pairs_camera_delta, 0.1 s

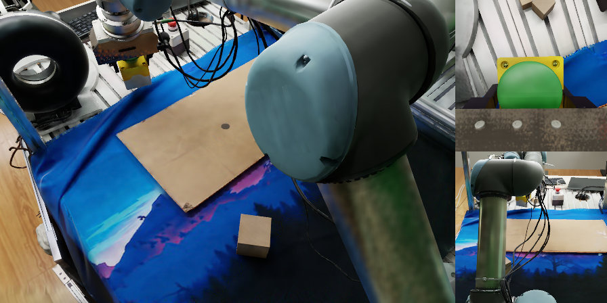R -246 -225 833, -12 37 92, 94 -27 23, 71. Camera 629, 2 -61 -79

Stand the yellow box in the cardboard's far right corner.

position x=+79 y=-21 z=+15 rotation rx=+0.4 ry=-2.1 rz=-2.2 grip=-41
